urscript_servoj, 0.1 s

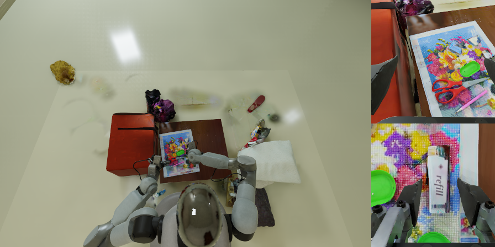R joints -1 68 -68 82 114 -15 56, 516 -11 18, 42 7 -90, 16 -99 0, 40. L joints 82 -40 -19 -137 -59 32 -39, 413 209 244, 80 -12 -59, -16 -99 0, 92. Camera 67 44 1445, 44 -1 -90, -1 -100 1
servoj([-0.0146, 1.1954, -1.1870, 1.4372, 1.9818, -0.2645, 0.9715]) # right
rq_move(145) # right
servoj([1.4398, -0.6918, -0.3242, -2.3972, -1.0292, 0.5579, -0.6774]) # left
rq_move(0) # left

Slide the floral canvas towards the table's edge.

servoj([-0.0088, 1.1879, -1.1820, 1.4515, 1.9955, -0.2729, 0.9797]) # right
rq_move(143) # right
servoj([1.4461, -0.6997, -0.3151, -2.3915, -1.0240, 0.5490, -0.6804]) # left
rq_move(88) # left
